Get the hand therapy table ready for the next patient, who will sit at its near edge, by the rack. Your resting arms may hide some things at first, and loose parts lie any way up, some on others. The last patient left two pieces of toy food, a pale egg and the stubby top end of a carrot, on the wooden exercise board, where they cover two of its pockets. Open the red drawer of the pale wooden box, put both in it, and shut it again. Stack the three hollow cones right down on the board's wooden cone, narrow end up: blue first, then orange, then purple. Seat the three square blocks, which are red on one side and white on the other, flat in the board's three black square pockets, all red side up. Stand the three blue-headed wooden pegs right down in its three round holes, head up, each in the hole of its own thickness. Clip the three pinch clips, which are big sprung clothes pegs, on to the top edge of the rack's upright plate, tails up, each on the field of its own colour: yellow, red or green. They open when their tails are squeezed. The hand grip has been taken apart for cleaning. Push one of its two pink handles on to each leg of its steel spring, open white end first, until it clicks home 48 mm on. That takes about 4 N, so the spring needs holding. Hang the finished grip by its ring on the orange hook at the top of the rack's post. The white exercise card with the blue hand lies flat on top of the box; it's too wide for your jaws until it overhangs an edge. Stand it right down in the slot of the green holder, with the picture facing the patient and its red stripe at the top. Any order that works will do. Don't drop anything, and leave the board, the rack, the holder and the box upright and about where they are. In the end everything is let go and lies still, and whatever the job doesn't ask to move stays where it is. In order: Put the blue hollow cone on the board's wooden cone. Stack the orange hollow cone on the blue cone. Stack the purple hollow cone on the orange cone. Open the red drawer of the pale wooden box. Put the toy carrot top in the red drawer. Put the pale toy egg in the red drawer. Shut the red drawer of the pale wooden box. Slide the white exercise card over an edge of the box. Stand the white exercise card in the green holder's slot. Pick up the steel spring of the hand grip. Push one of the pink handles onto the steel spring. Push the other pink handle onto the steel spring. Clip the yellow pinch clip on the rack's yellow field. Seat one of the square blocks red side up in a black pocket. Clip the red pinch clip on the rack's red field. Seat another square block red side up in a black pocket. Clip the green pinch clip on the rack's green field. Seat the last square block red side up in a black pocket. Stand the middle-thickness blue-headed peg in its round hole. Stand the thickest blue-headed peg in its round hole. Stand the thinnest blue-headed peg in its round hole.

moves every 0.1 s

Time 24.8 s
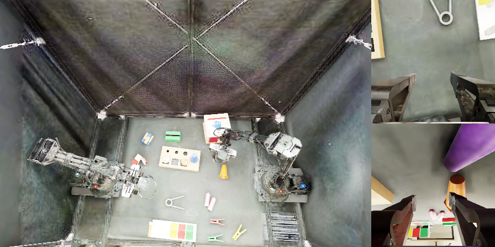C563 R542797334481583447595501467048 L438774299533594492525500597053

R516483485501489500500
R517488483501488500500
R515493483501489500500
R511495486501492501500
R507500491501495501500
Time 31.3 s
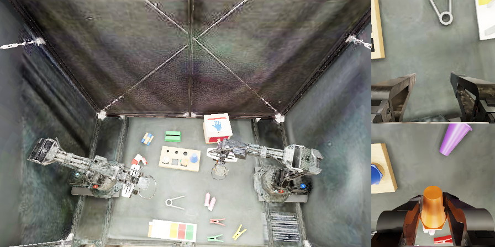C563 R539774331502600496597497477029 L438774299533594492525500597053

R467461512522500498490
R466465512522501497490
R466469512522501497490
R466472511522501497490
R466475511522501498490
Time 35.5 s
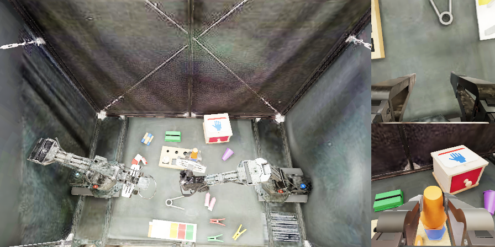C563 R507765343524544587596505471029 L438774299533594492525500597053

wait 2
R499503500
R499506500
R499507500
R500511500500500498490
R501513500
R500514500
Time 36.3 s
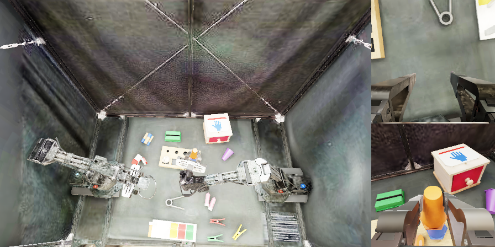C563 R507765343523544587595507471029 L438774299533594492525500597053

R501516500500500497490
R501517500500500496490
R502516500500500496490
R502517500500500496490
R503518500500500496490
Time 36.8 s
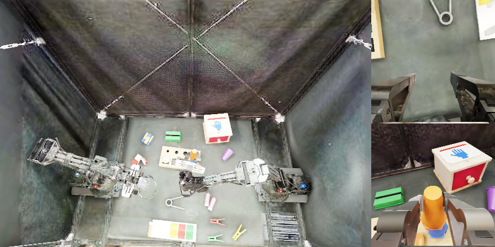C563 R506768343523544587596506471029 L438774299533594492525500597053

R502517500500500497490
R503518500500500496490
R503518500500500496490
R503517500499500496490
R504518500499500496490
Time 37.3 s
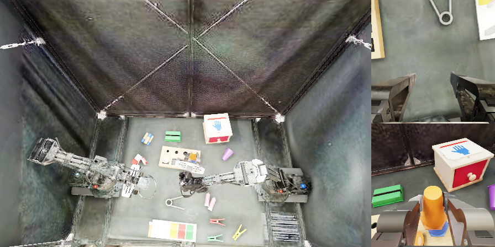C563 R506772343523544587596506472029 L438774299533594492525500597053

R504518500500500496490
R503518501500501496490
R503518501500501496490
R503518501500500497490
R503516501
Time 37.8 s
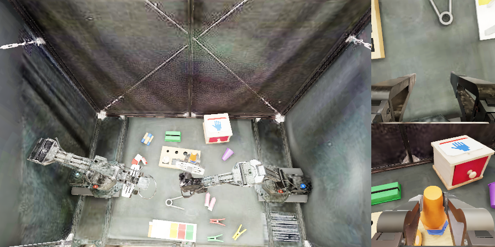C563 R506775342524543587596505471029 L438774299533594492525500597053

R503517501499500497490
R503518500500500496490
R503518501500500496490
R503515501500500497490
R503512501
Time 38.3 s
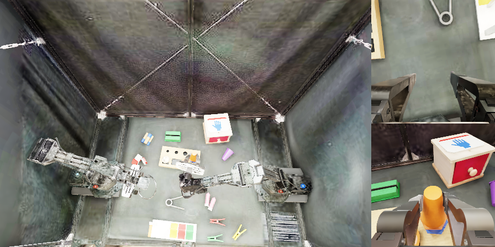C563 R506778342524543587596504471029 L438774299533594492525500597053

R503511501
R502510501
R502510501
R502507501
R502505501
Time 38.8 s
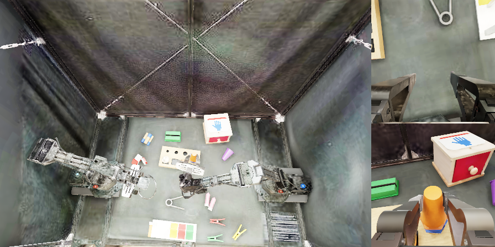C563 R506780342524543587596503472029 L438774299533594492525500597053

R502503501
hold
R502501500
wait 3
R501501500499501499514
R501501500499501499514
R500500500500501500512
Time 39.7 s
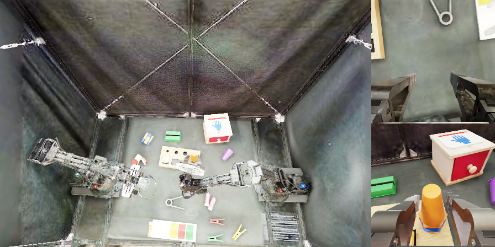C563 R507781342525543587596501471041 L438774299533594492525500597053

R498497500
R498497500
R498497500
R498498500
R498493498
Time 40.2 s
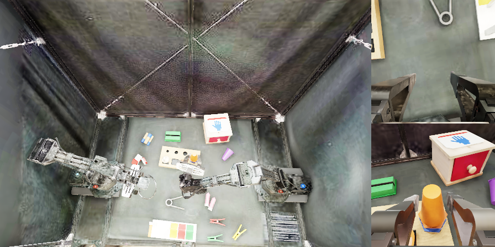C563 R507780342526543587596502471042 L438774299533594492525500597053

R497488494
R496481490
R494474484
R506461488496503503500
R518449495493507505500
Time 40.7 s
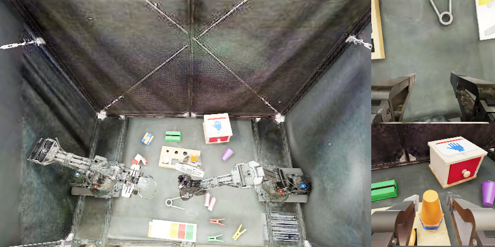C563 R507772339528544585595501468042 L438774299533594492525500597053

R530458503492509506500
R537474508492510506500
R543487511492511504500
R530493508495507503500
R529501507495506503500
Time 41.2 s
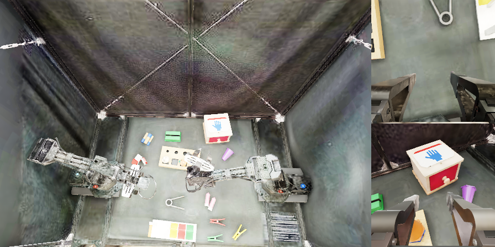C563 R521763341536554576590502456042 L438774299533594492525500597053

R534508507495507503500
R540511509494508504500
R529508508496506503500
R527513506496506502500
R531520506495506502500
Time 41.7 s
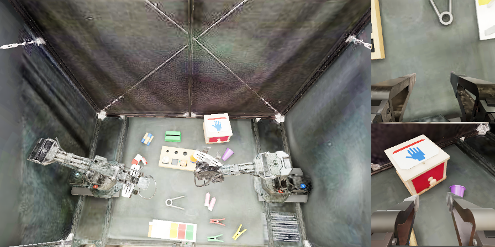C563 R534767344540560569586503448042 L438774299533594492525500597053

R535524507494507503500
R525517506496506503500
R522520504496506502500
R524528503496506502500
R528533504495507502500
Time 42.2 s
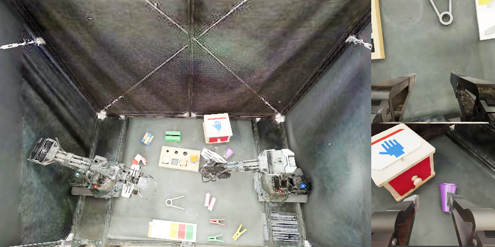C563 R544777346543566562581502441042 L438774299533594492525500597053

R521524503496506502500
R517525501496505502500
R515527499497505502500
R515529498497504501500
R514527499497504500500
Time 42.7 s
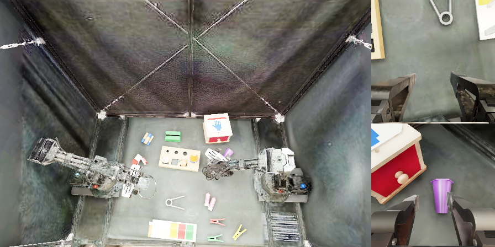C563 R550788347543570556577503437042 L438774299533594492525500597053

R513523499497503499500
R510516499498503499500
R509514498
R508514498
R508514498
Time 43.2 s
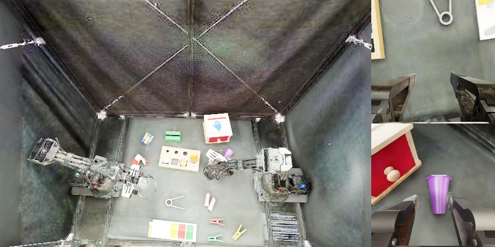C563 R551793347544571554576502435042 L438774299533594492525500597053

R508513498
R508512498
R507511498
R508512498
R507510498
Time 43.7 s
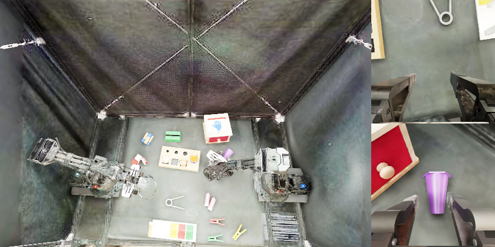C563 R552797346544572554576502435042 L438774299533594492525500597053

R506507499
R505504499
R505504499
R504503498
R503502499
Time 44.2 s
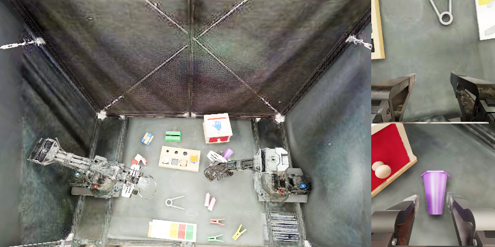C563 R553798346545571554575501434042 L438774299533594492525500597053

R502502499
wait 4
R500502500
R500505500
R501505500
R500506501
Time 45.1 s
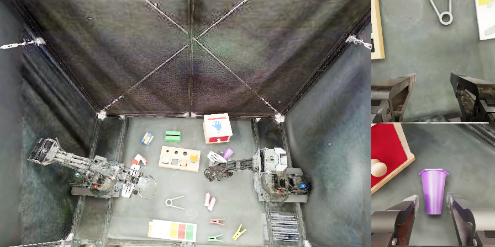C563 R554800346546571553575501434042 L438774299533594492525500597053

R500507501
R500506501
R500506501
R501506501
R501505501
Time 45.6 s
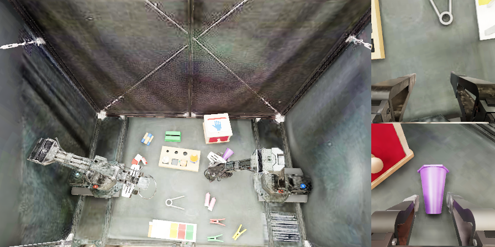C563 R554802346546571553575501434042 L438774299533594492525500597053

R500505501
R500507501
R500506501
R500506501500500499500
R500506501
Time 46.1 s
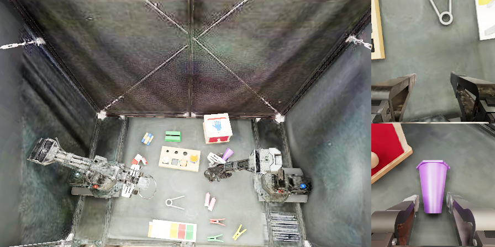C563 R554805346546571553575500434042 L438774299533594492525500597053

R500505501
R499502501
hold
hold
R499499502
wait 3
R499500500500500500460
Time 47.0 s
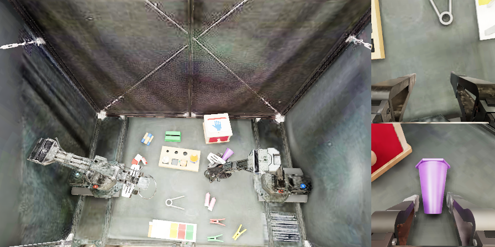C563 R554806346546571553575500434037 L438774299533594492525500597053

R499500500500500500460
R499500500500500500469
R498500500500500500469
R499500500500500500469
hold
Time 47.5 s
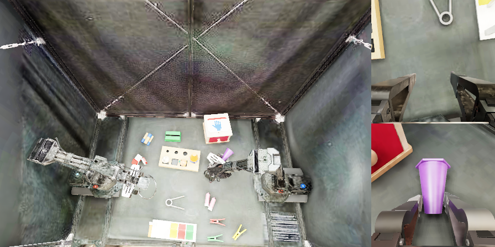C563 R554806346547571553575500434032 L438774299533594492525500597053

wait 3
R500495500
R501490500
R500483500
R499478500
R496474500494500506490
R494472499489500512490
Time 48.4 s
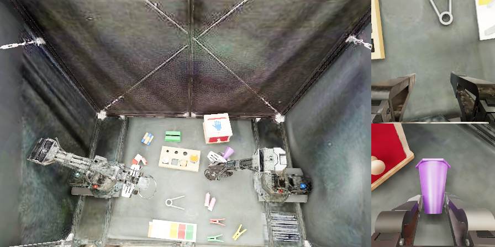C563 R554799346545574550575499434032 L438774299533594492525500597053

R491467499486501515490
R489463499485502516490
R484458497484502516490
R479454498484502517490
R475452498485502517490
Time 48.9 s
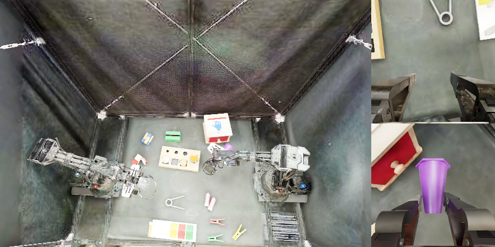C563 R547782345527592530574500433032 L438774299533594492525500597053

R474453497485502517490
R471454497485502517490
R469456496484502517490
R467459496484502517490
R466461496484501517490
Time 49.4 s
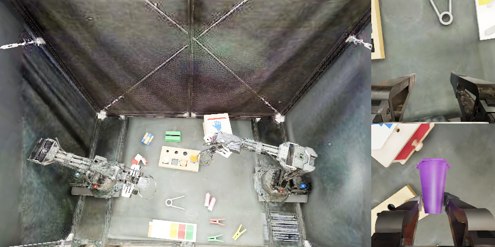C563 R535764344504600507572502431032 L438774299533594492525500597053

R466465497484501516490
R464470496484501516490
R464476496484502516490
R465480496484501516490
R466484497484501517490
